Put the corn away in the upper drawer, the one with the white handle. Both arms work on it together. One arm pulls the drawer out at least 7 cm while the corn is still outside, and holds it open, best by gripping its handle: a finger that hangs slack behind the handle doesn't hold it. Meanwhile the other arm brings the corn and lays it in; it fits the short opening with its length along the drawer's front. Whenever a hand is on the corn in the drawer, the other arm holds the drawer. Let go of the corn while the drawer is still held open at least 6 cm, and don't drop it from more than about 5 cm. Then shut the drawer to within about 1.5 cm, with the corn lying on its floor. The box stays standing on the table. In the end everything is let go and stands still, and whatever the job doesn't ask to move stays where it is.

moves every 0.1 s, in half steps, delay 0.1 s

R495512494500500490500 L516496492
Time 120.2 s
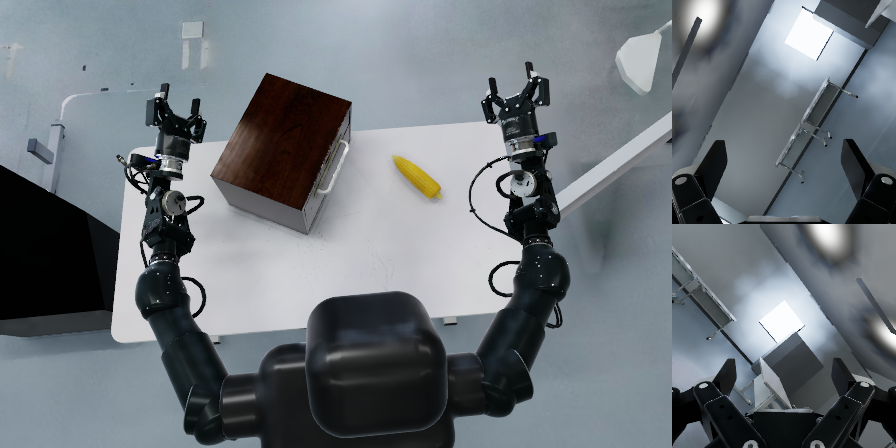C571 R598710416487473595563424487088e601718293 L410715409513479597452413488088e412717286

R491524488500500477500 L534490486
R489538481500500467500 L548488477498508499500
R489540479500500464500 L555488472497512498500
R487544477498498463500 L556490470497512498494
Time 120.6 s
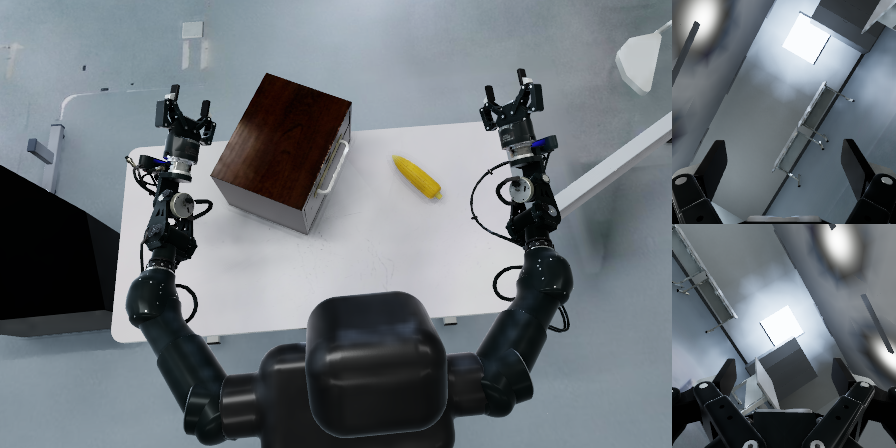C571 R595715413482475595549414486088e602718292 L418713406516480597451414490088e408717282

R488542476499498462500 L559492470497512498494
R490542474498498460500 L558496471497512498493
R490542474497498462500 L559496470498512499500
R490538474497496462500 L559500470498510499495
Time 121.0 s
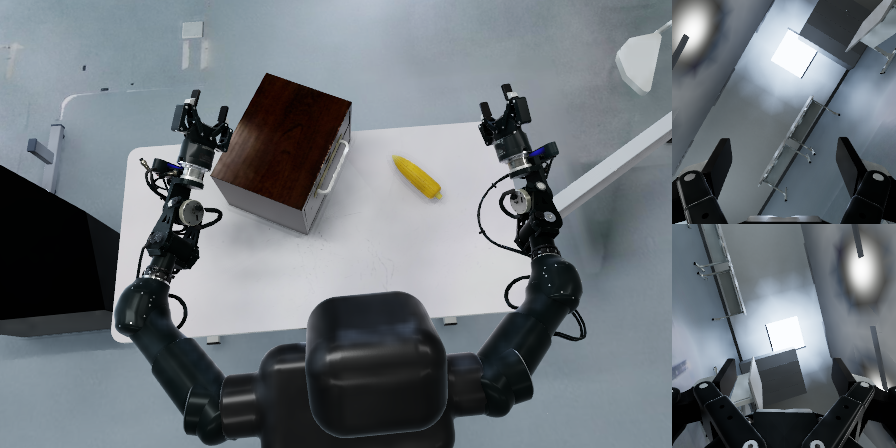C571 R591723408474482595523403488088e606718288 L430712400524481595449414496081e404716278

R487540475497494462500 L559502470498510499500
R490538474498494463500 L560506468497510500494
R490540474497494462500 L559508470497510500500
R490540474497492462500 L562510469497510500494
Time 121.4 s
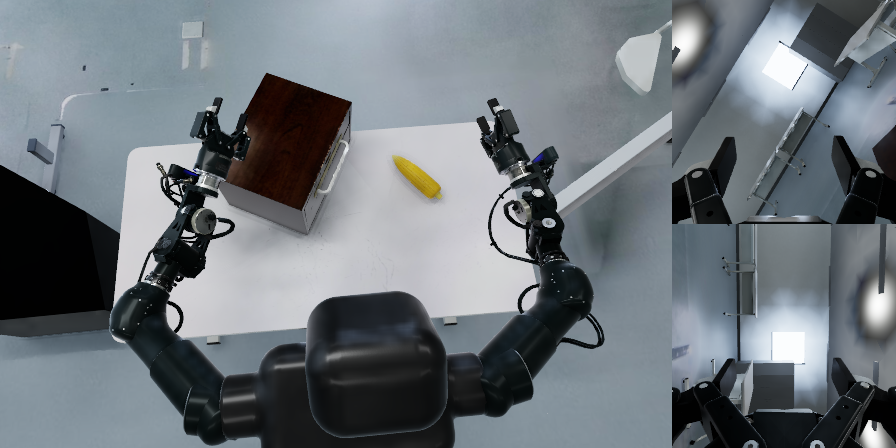C571 R588732403467492594496401491088e610715285 L443712395530482594448415501075e402717276

R488538473495490464500 L560512471497508500500
R490538474497490465500 L560514468498508503495
R488538476498490463500 L563516468498508503500
R487536475498488463495 L563518468498508503495
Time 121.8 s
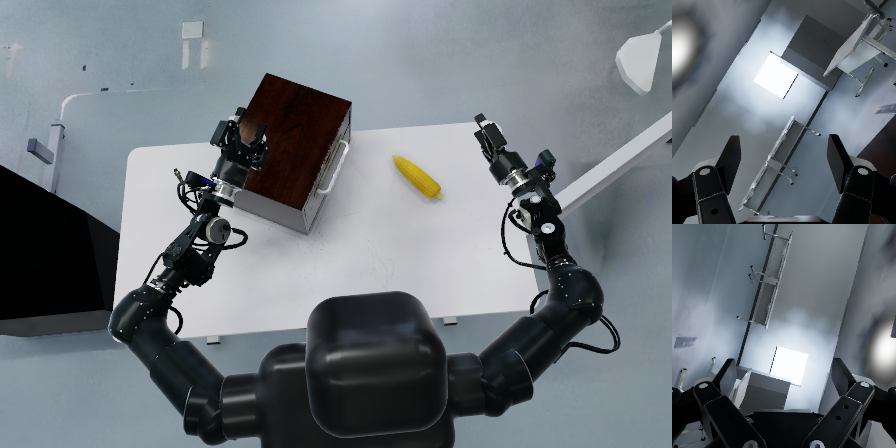C571 R585740398459505591471405492088e613712283 L455714389535484592449414505069e402718275

R486534476497488465495 L563520468498508503500
R489532479497488465500e507494491 L562522469498506503494
R487532477499486466500e506496492 L562524469498506503500
R488538476499484466500 L563528468496506505494
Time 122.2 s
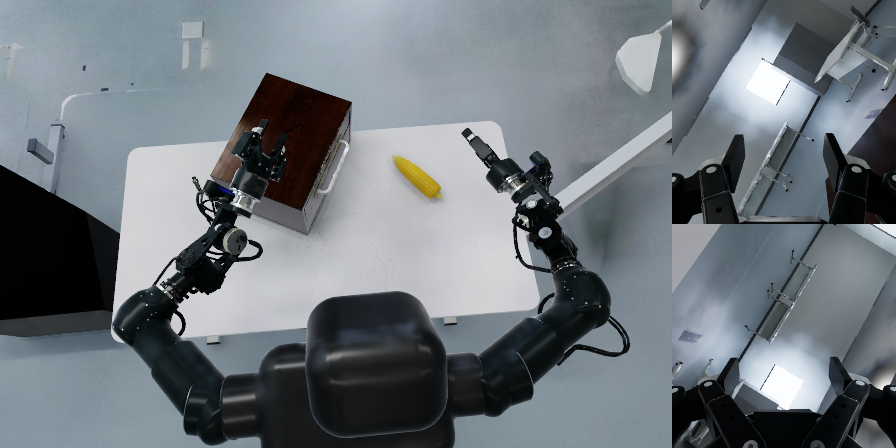C571 R581747393454518587448415490084e615710281 L466717383540486591452413508063e403720275

R487540475500484464500 L560530468496504505500
R485530481501484466500 L560530468498504506495
R485532481500482467500 L559534467497502508500
R486532482502482468500 L556536467497502508495
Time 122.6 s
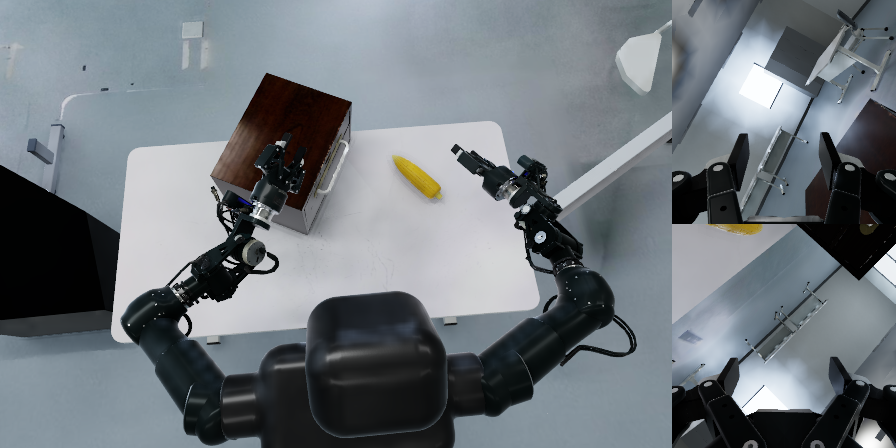C571 R578756388450531581430431483084e615708281 L478723377542490590456411510057e406723277

R486532482503482467500 L557538469497502508500e526536500
R486532482503482467500 L553542470497500508494e530540498
R485530483503482467500 L550546471495500506500
R487532485505480468500 L548550471495500509494
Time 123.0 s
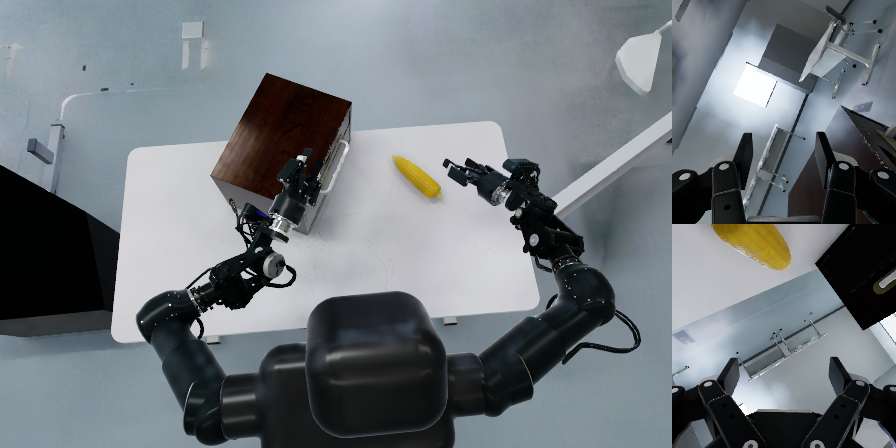C571 R575764384448543574418450472084e615707282 L488730371542494590462408512051e411729277

R485530486505480468500 L546550470497498510500
R484534488505480468500 L540554471497498510495
R481532488506478469500 L538558474496498512500e535542487
R481534488508480471500 L530564478496496512495e535546481
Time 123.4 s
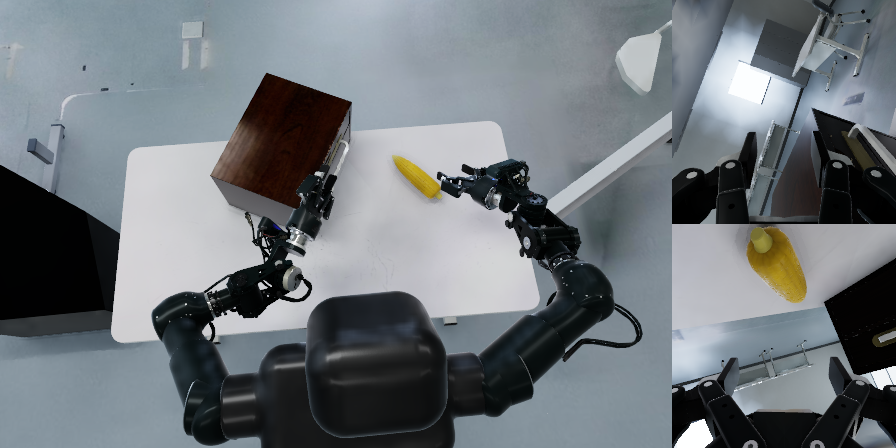C571 R573772380450553568414472458084e614706284 L496740366541499591469406512045e416734277

R482534491508480471500 L524568478493494509500
R480536490506478469500 L519570479493494512500
R482534494509480469500 L515568481495494514500
R487518497505488484500 L507542488497496508500e519528479
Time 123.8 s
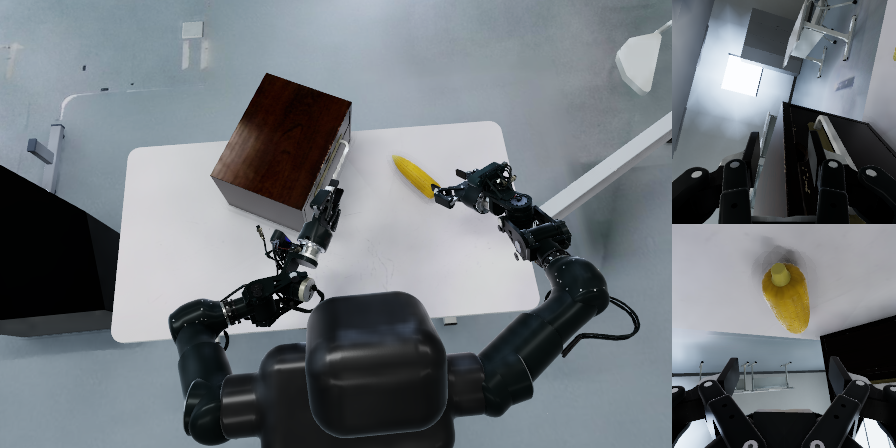C571 R570780378453562564417494445084e612706286 L500753362537505593477404514041e422741275

R485516496505488486495 L502538491498498506500e514528475
R491520498506488482495 L496544495495496506500
R487524497505488481500 L498550493494496508500
R489510501503492490500 L501526496
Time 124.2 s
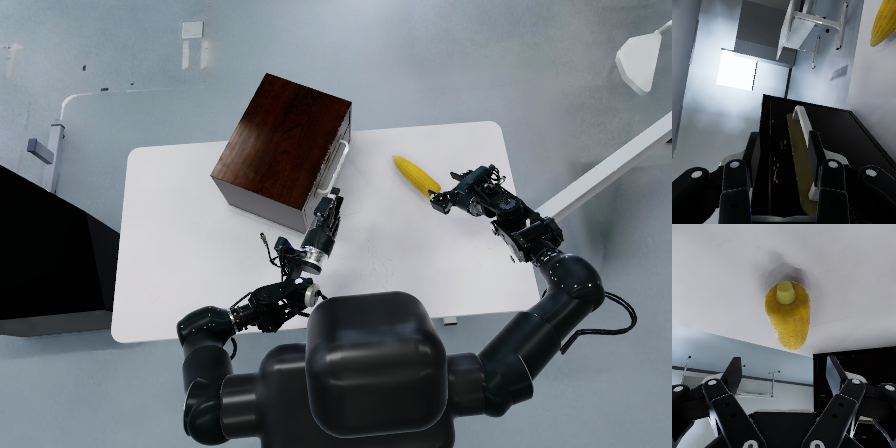C571 R569785377456565562422507438079e611707288 L500761361534509594482403516041e425745271

R492508501503494492500 L498522496499498504500
R496510502505494491500 L497522498e510518480
R494512501505494491500 L495524496498498503500e510520477
R493508502503494492500 L494524498496496502500
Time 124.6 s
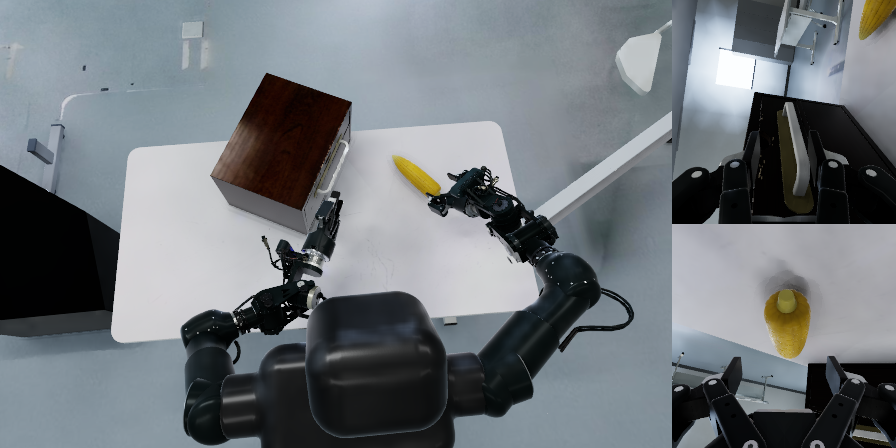C571 R568787377458567562425514435079e609707289 L499765360533510594485402516041e427747270

R494508501502494494500 L497518498498498503500
R493506502502496494500 L496516499499498504500
R494506501502496494500 L497516498
R494506501502496494500 L498516499498498503500e508512486
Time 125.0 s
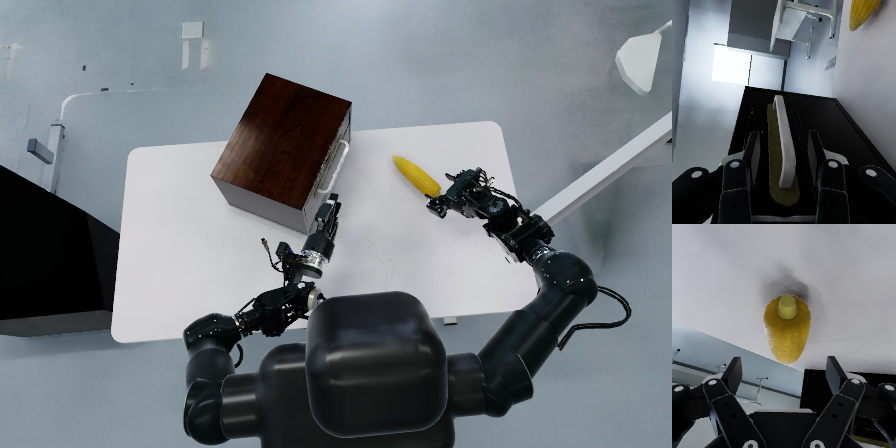C571 R567789377460568561428518433079e608708290 L498769360531512594487402517041e428748268

R496504502 L501510498e508510486
R496500502 L500506497
hold
hold
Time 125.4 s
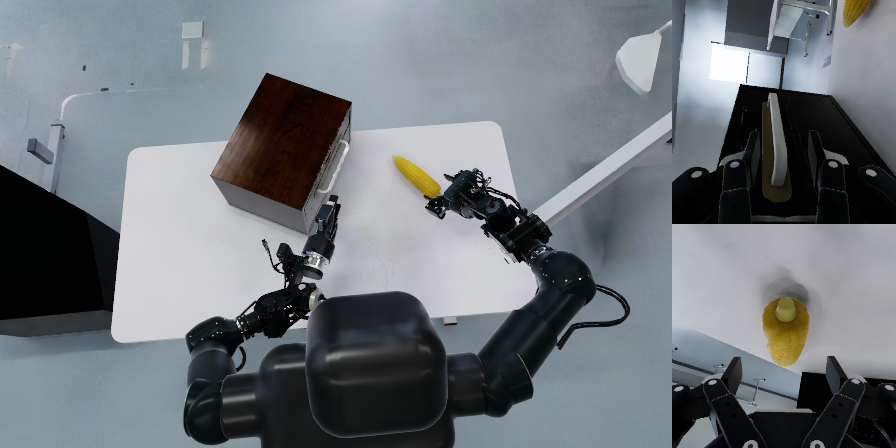C571 R567790377460568561430520432079e608708291 L498771360530513594488402518041e429750266

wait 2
R496518512 L495502516
R494538521 L487504533
R488556521 L483502542
R486560522 L483502542
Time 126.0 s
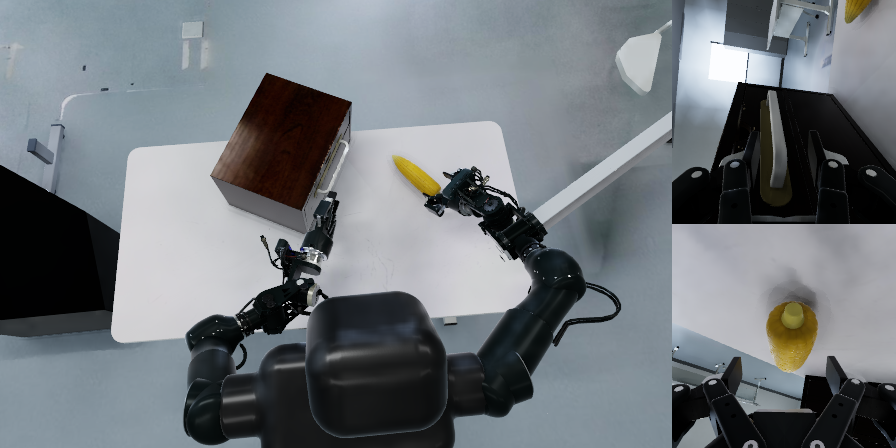C571 R566794380460568562430521432079e604712293 L497771363530513594488402518041e429749268

R487548517500500500491 L487502536502500501493
R489538511500500500491 L489502527500500500493
R493522502497498500460 L496500515501500498462
R496510499497498500460 L498498506501500498465
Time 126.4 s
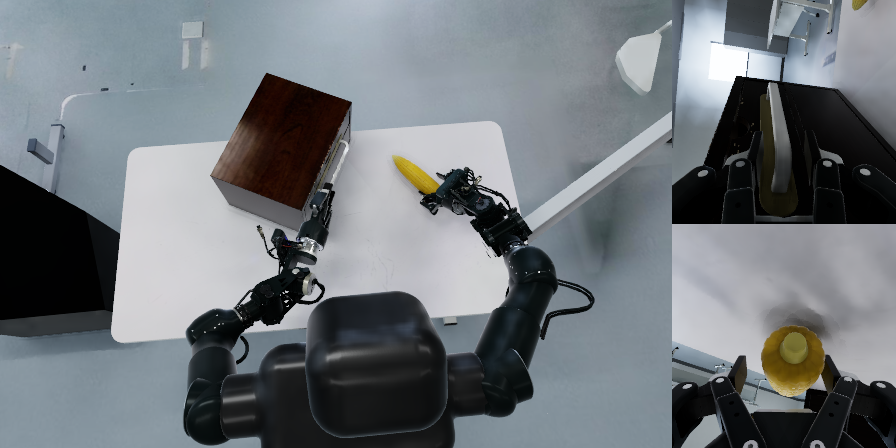C571 R565802384460568562430521432065e597719296 L494772370530513594488402518029e429748270

R498502499500500500460 L502498501500500500478
R500502500500500500460 L501500498500500500487
R492484494498506506460 L511500496500500500487
R485466491495514509460 L519500492500500500487
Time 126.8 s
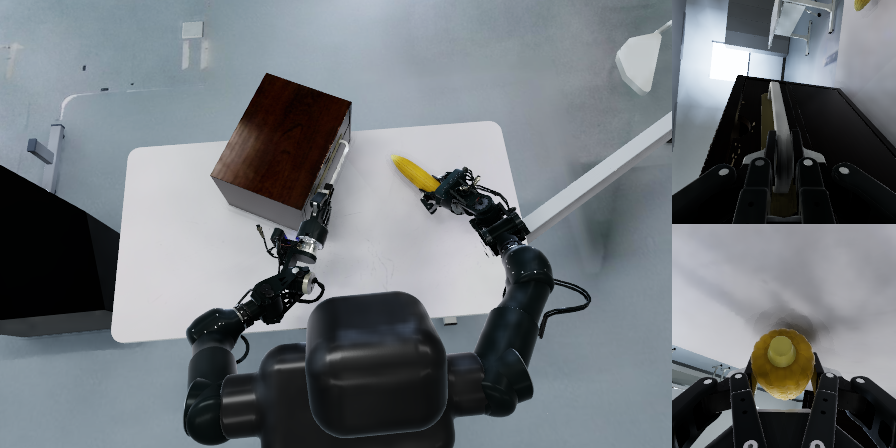C571 R564802384460568561429520432050e596719296 L494772370530513595488402517014e430748270

R476446489493520515490 L538500484
R475434490492524519490 L552500479
R473432489494524521490 L564500473
R475432490494524521490 L565500472
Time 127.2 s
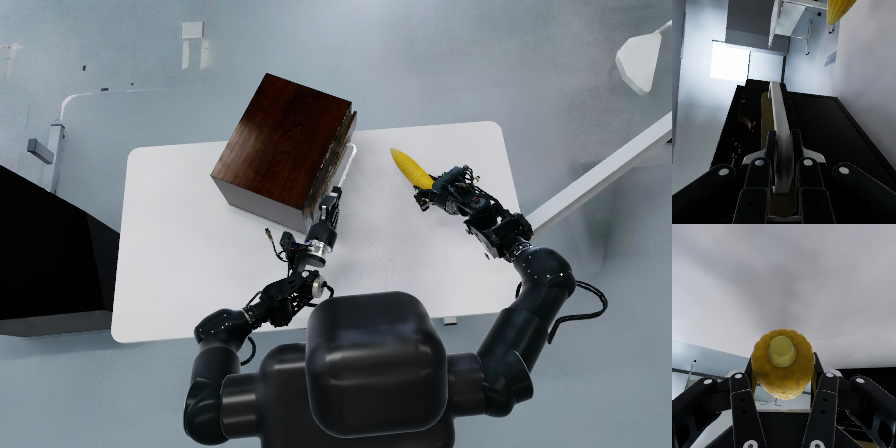C571 R558792381462567564418508443050e603713294 L501772367529513595488402517014e434749270

R472434491492524519490 L562500475
R471434492492524519490 L558500477
R468434493494524521490 L545500482
R468436495494524521490 L534500486
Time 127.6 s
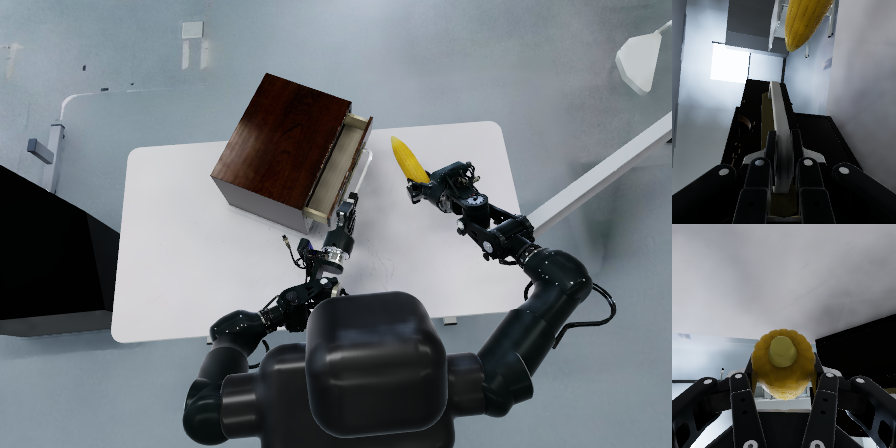C571 R552779380464565567409492459050e607709291 L511772363530513595488402517014e441750270

R464436497491524521490 L519500492
R461436498491524521490 L510500497
R457438500494524521490
R452442500494524521490
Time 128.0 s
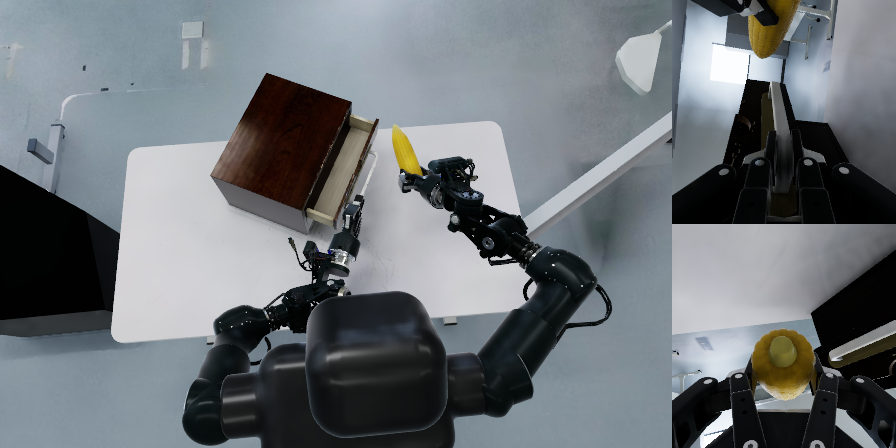C571 R546767379467564570405476478050e607707292 L514772362530513595487402517014e443749273

R443446501494522521490
R439446503493522522490
R435454505493522522490e459464539
R433458509494524521490e450426548
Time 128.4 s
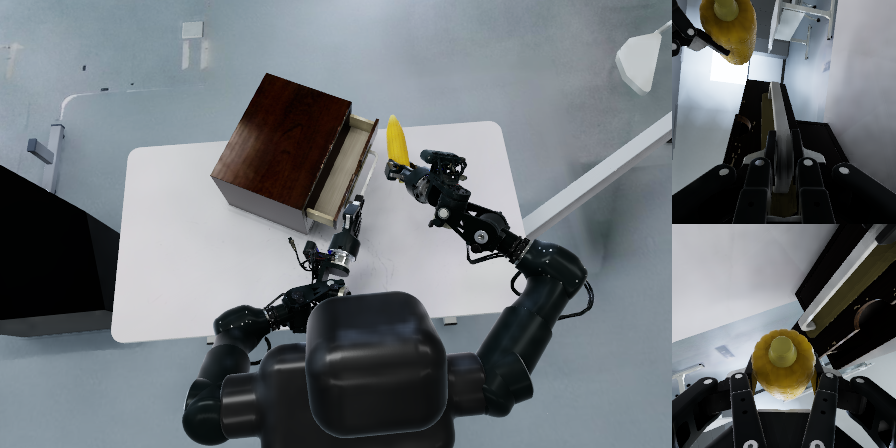C571 R536757380471564571408461497049e602706296 L514772362530513595487402517014e443749273

R432454516495524519490
R426450521497522520490
R424468517495522519490
R422476516495522519490
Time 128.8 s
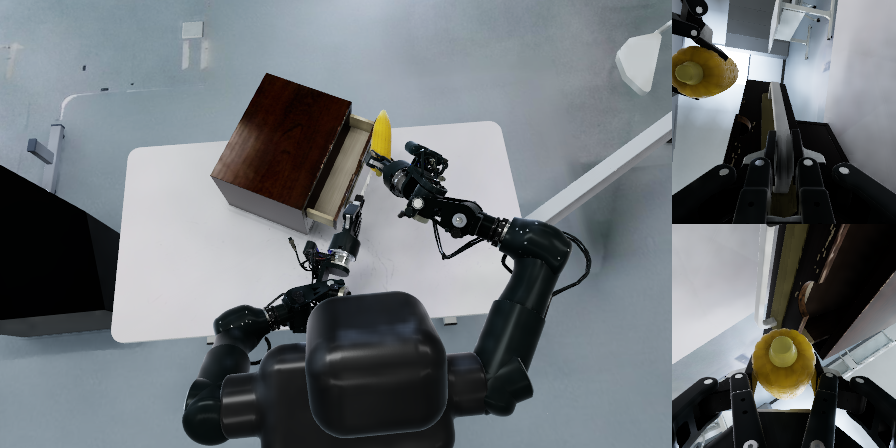C571 R524751382475564573416448517049e591695304 L514772362530513595487402517014e443749273

R448484508499512512490
R454492504497510510490
R457498507496516512490e449482514
R449494506496514512490e445482513
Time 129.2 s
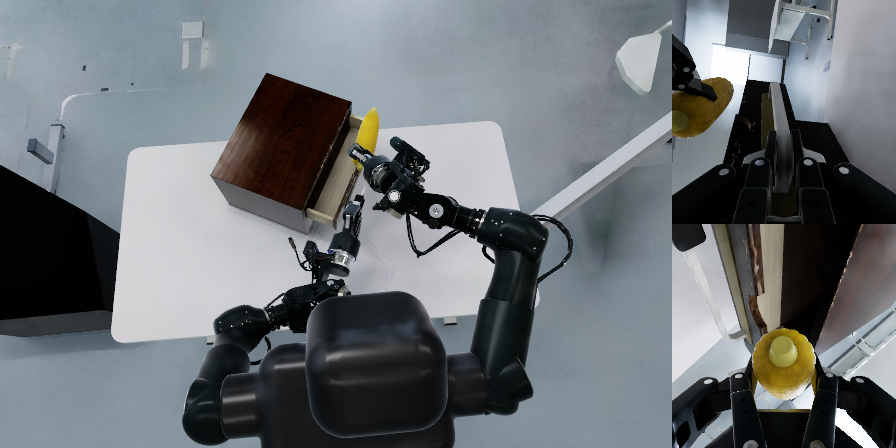C571 R514749384478564574425441528049e581692308 L514772362530513595488402517014e443749273

R466492504499506507490
R475496503501506506490
R478500503498508506490
R474502500495506506490e468482503
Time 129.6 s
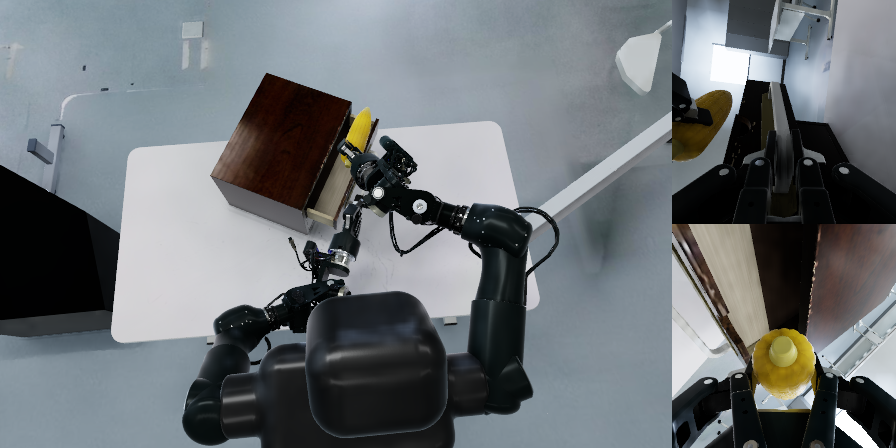C571 R508748385479563574430437534049e574690310 L514772362530513595488402517014e443749273

R479504501496506505490e469476501
R482492507502504504490
R479494504501504506490
R483500502498506506490
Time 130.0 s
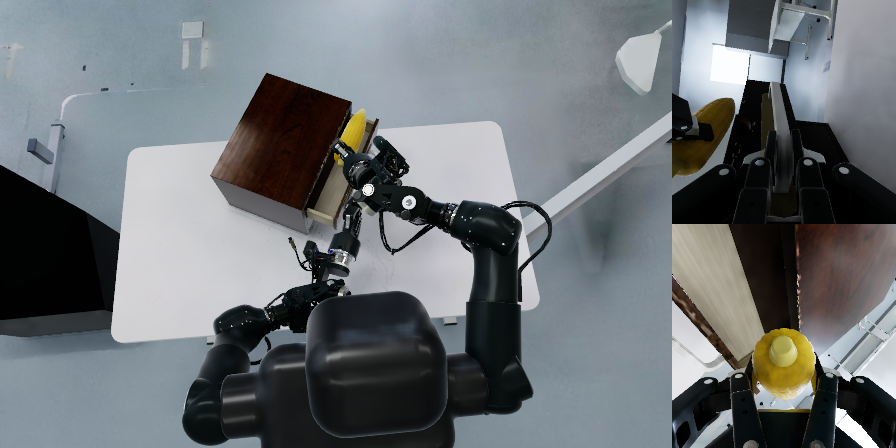C571 R504749386480564574434435538049e568687310 L514772362530513595488402517014e443749273

R484502501498506503490e473482499
R490504500e480480497
R492490504
R497496500
